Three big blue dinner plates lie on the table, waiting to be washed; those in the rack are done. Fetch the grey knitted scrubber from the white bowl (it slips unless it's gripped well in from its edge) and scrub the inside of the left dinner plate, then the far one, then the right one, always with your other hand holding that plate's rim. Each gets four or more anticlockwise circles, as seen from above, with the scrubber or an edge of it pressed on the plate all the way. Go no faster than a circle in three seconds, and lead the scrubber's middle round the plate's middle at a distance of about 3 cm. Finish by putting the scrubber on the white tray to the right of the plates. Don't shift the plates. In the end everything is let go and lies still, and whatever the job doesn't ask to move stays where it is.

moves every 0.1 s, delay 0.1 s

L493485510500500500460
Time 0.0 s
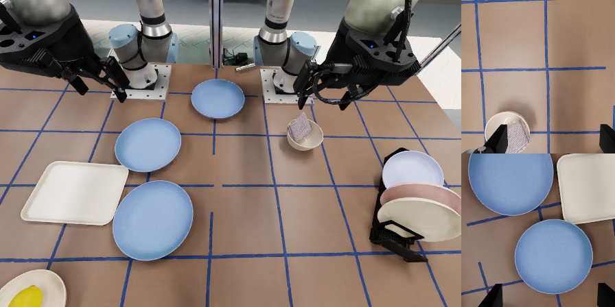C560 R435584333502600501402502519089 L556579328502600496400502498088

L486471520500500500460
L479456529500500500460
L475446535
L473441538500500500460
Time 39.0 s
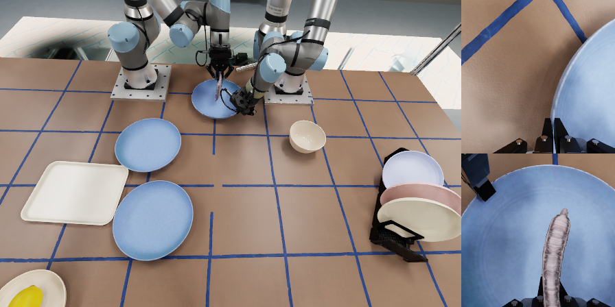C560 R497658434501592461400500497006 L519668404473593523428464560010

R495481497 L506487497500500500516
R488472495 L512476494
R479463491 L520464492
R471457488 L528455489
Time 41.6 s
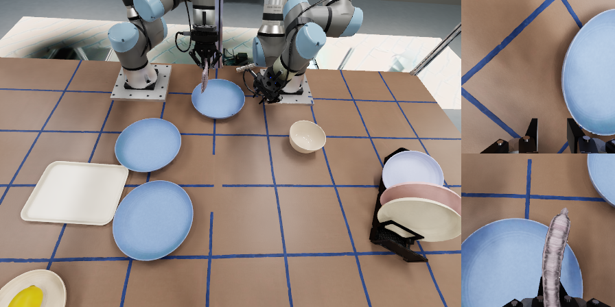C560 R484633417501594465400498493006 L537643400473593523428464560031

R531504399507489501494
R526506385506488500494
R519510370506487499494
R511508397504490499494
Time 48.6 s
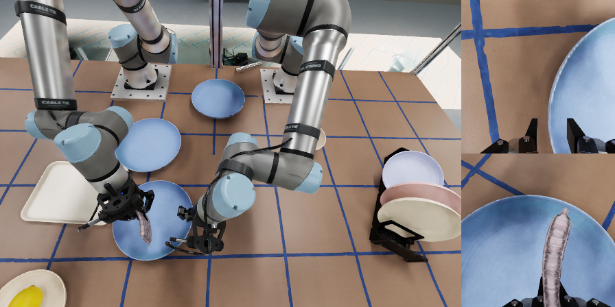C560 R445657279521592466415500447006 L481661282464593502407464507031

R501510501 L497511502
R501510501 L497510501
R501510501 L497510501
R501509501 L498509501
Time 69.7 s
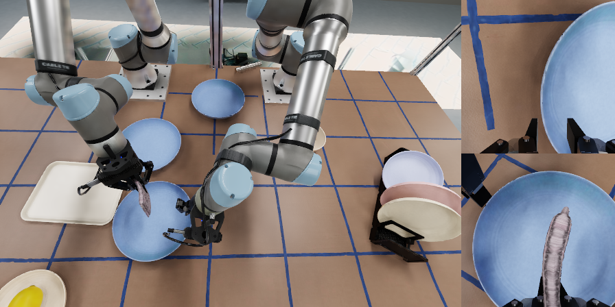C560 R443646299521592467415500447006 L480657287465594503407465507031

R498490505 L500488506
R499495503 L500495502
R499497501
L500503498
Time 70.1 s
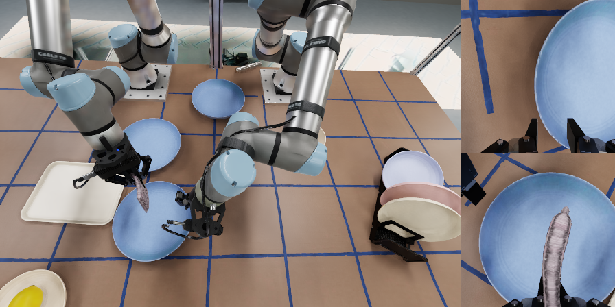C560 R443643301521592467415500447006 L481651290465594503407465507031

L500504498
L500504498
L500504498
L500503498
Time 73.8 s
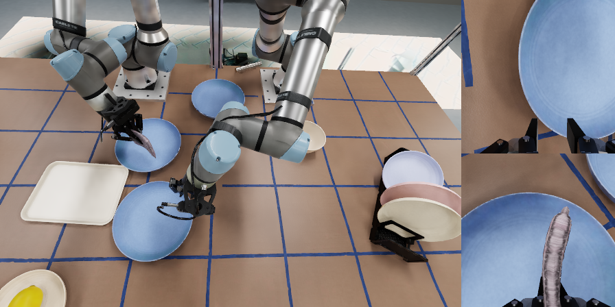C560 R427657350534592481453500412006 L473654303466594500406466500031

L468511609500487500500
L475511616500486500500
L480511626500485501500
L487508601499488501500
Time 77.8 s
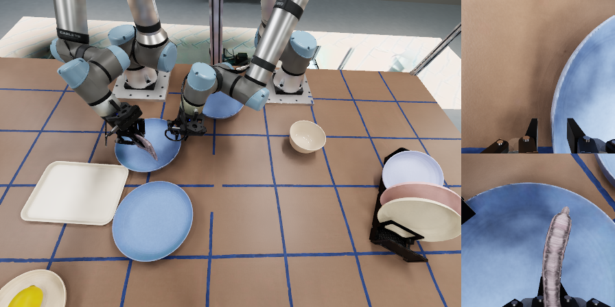C560 R427663350534592481453500412006 L459667363465593492409464478028

R500504500 L499503499500500500476
R500504501 L499503499500500500478
R500504501 L499502499500500500478
R500503501 L500502499500500500478
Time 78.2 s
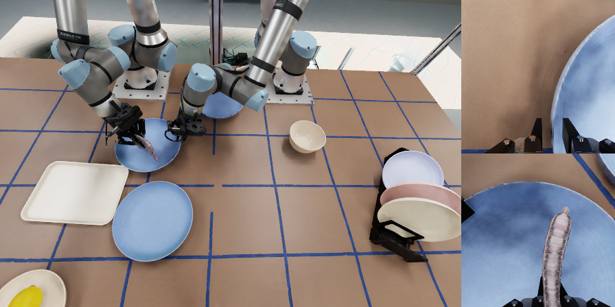C560 R427664350534592481453500412006 L459668363465593492409464478016

R500503500 L500501499500500500491
hold
hold
hold
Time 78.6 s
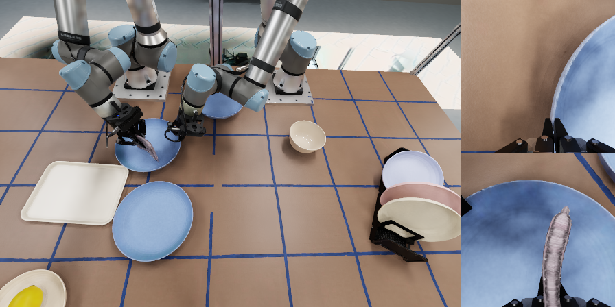C560 R427665350534592481453500412006 L459668363465593491409464478004

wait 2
R506500501
R512500502
R517500503
R520500504
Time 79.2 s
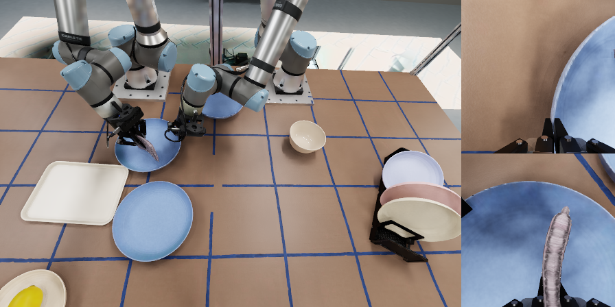C560 R428665350534592481453500412006 L459668363465593491409464478004

R520500508
R519500512
R517500516
R516500517
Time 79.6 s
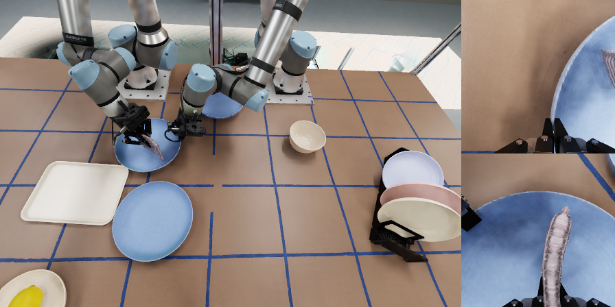C560 R433665352534592481453500412006 L459668363465593491409464478004

R511500520
R506500522
R503500524
R500500523
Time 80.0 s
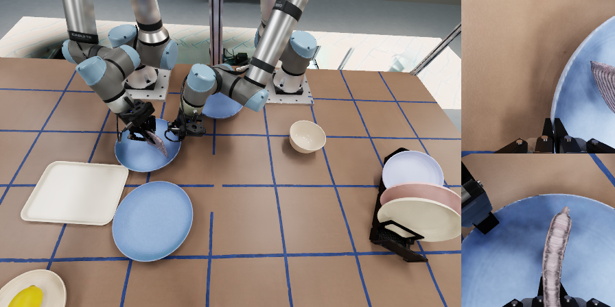C560 R436665356534592481453500412006 L459668363465593491409464478004

R495500522
R490500520
R487500519
R485500517
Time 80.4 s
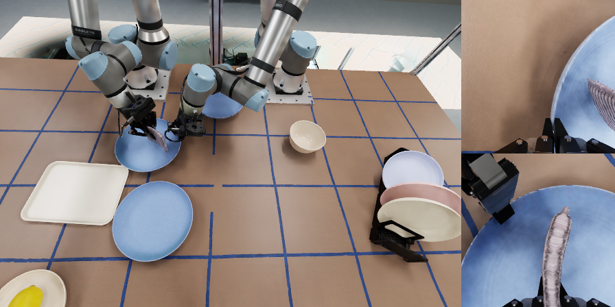C560 R434665362534592481453500412006 L459668363465593491409464478004

R482500512
R480500508
R478500504
R478500502
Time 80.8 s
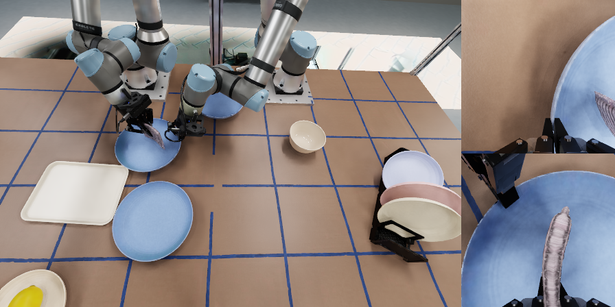C560 R431665364534592481453500412006 L459668363465593491409464478004

R479500497
R480500492
R481500488
R482500486
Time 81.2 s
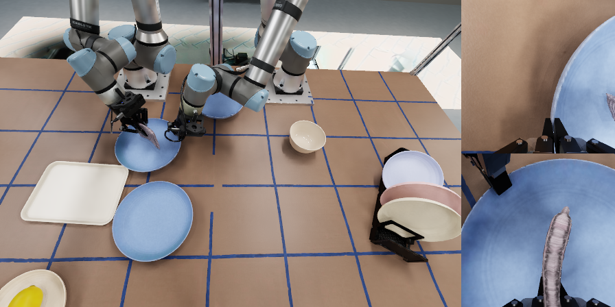C560 R426665364534592481453500412006 L458668363465593491409464478004

R486500483
R490500481
R494500478
R496499478
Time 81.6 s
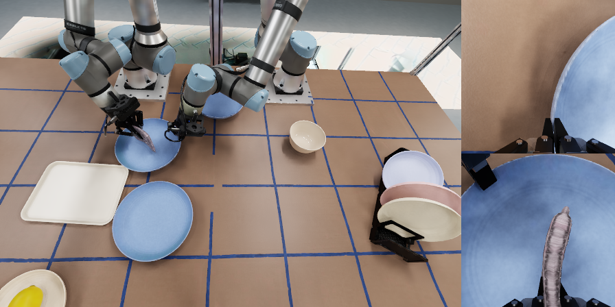C560 R422665360534592481453500412006 L458668363465593491409464478004

R502499478
R507499479
R511500480
R513500481
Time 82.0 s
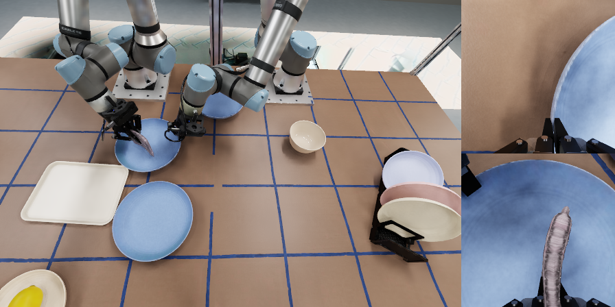C560 R422665355534592481453500412006 L458668363465593491409464478004

R516500485
R519500489
R522500493
R522500495
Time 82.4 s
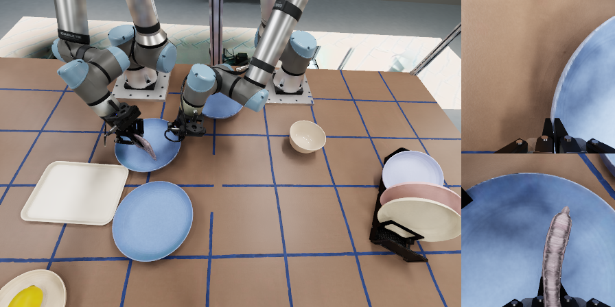C560 R426665351534592481453500412006 L458668363465593491409464478004

R522500501
R521500506
R521500510
R520500512
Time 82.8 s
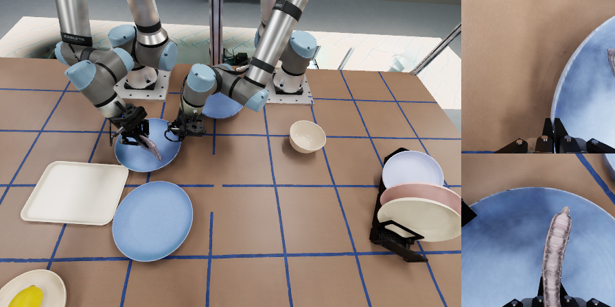C560 R431665351534592481453500412006 L458668363465593491409464478004

R516499516
R513500519
R509500522
R507500522
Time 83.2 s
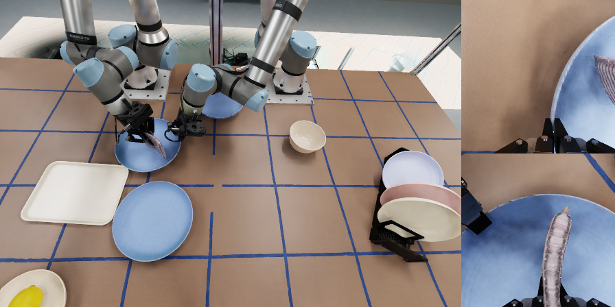C560 R435665354534592481453500412006 L458668363465593491409464478004

R502500522
R497500522
R492500522
R490500521
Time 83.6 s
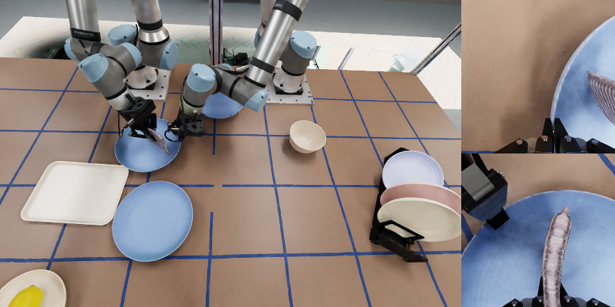C560 R435665360534592481453500412006 L458668363465593491409464478004

R486500518
R483500514
R480500511
R480500509
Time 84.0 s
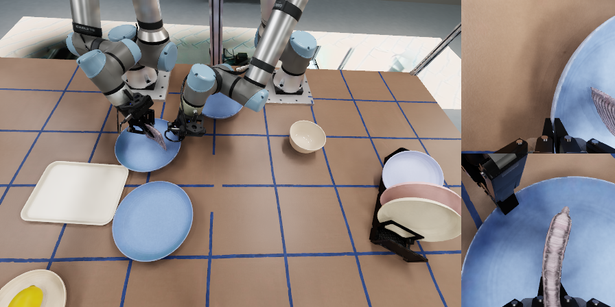C560 R432665364534592481453500412006 L458668363465593491409464478004

R479500503
R479500499
R479500494
R479500492
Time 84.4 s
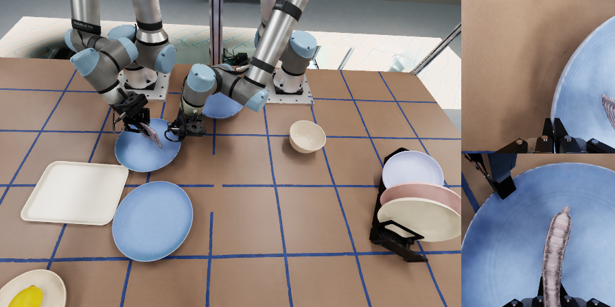C560 R428665365535592481453500412006 L458668363465593491409464478004

R481499487
R485500484
R488500481
R490500480
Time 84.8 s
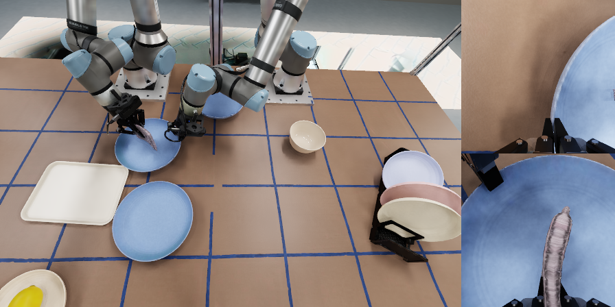C560 R423665361534592481453500412006 L458668363465593491409464478004

R495500478
R500499478
R504499477
R506499478
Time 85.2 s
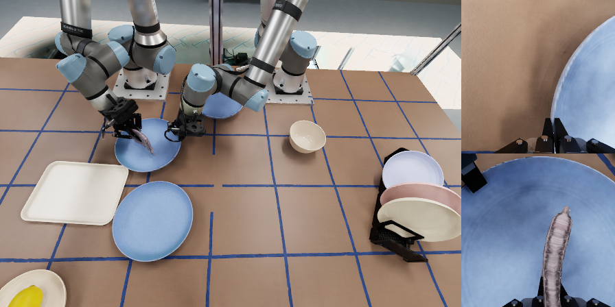C560 R422665357534592481453500412006 L458668363465593491409464478004

R511500481
R515500484
R518500487
R520500489
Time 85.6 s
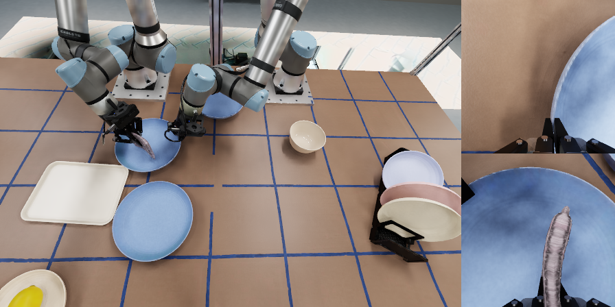C560 R424665352534592481453500412006 L458668363465593491409464478004

R521500494
R522500499
R523500503
R522500506
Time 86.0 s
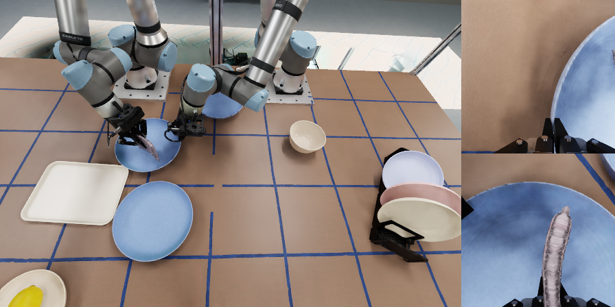C560 R429665350534592481453500412006 L458668363465593491409464478004

R520500510
R517500515
R515500518
R513500520
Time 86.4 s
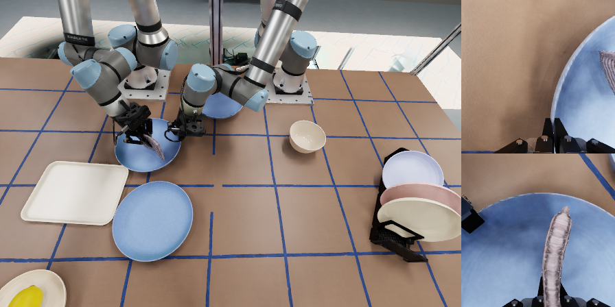C560 R434665352534592481453500412006 L458668363465593491409464478004

R508500521
R503500523
R499500524
R497500523
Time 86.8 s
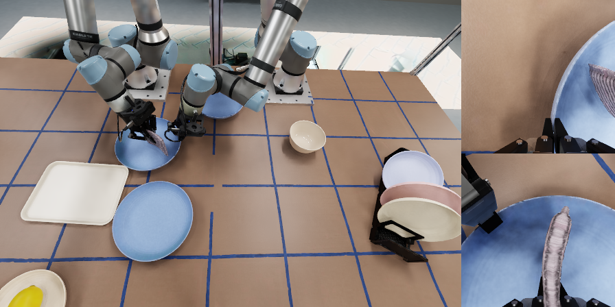C560 R436665357534592481453500412006 L458668363465593491409464478004

R492500521
R488500518
R484500516
R483500514
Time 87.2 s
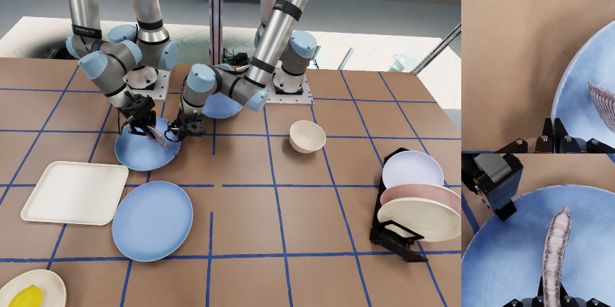C560 R434665362534592481453500412006 L458668363465593491409464478004

R481500510
R479500505
R478500501
R478500499
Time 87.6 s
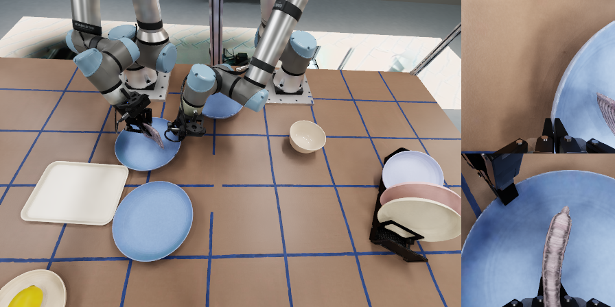C560 R430665365534592481453500412006 L458668363465593491409464478004

R480500494
R481500490
R482500486
R484500484
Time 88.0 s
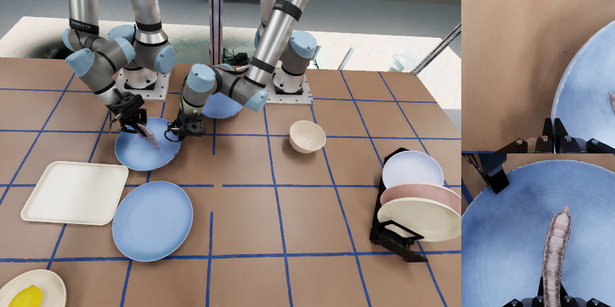C560 R425665363534592481453500412006 L458668363465593491409464478004

R489500481
R493499479
R497499477
R499499477
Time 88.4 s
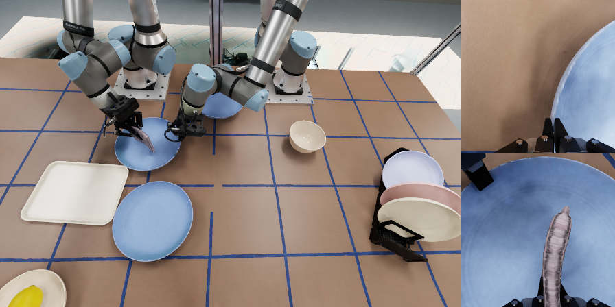C560 R422665359534592481453500412006 L458668363465593491409464478004

R505499479
R509500480
R514500482
R515500483
